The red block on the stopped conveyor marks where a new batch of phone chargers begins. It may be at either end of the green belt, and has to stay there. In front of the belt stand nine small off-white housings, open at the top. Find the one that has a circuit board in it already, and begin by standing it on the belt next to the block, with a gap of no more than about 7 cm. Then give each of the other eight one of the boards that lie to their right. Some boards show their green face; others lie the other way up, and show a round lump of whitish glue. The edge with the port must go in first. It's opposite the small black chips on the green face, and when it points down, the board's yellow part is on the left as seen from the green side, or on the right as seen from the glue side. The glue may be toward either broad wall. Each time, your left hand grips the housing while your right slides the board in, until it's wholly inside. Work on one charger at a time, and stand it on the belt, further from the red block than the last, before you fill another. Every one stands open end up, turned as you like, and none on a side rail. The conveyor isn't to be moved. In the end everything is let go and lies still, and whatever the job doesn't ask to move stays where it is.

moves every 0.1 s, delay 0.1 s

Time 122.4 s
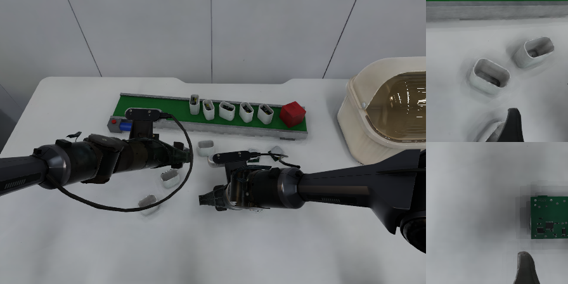C555 R512658320496594534599499513046 L477636338538574555592473473062

R503499506 L483508467500480503500
R503498506 L483508471500482502500
R503498506 L481512473502483505500
R502499505 L479515473502483507500
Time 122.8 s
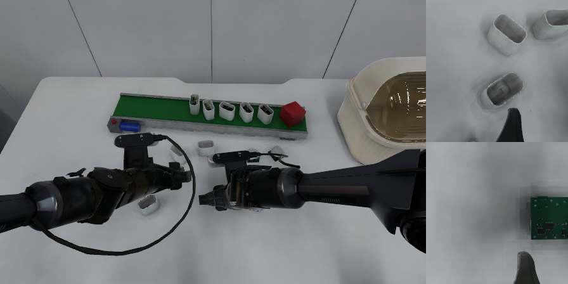C555 R512658320496594534599499513046 L474638326525576560596475492062

R502499505 L479514477502484507500
R502499505 L477516479504483510500
R502498505 L479518481505484513500
R502498504 L482516486505487512500
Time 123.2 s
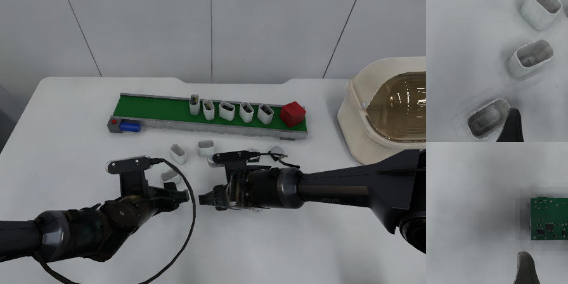C555 R512658320496594534599499513046 L469644317509577563598483507062

R502499504 L482514489508489513500
R502499504 L483512491510491514500
R502498505 L485508493510493513500
R502499504 L486507497510492511500
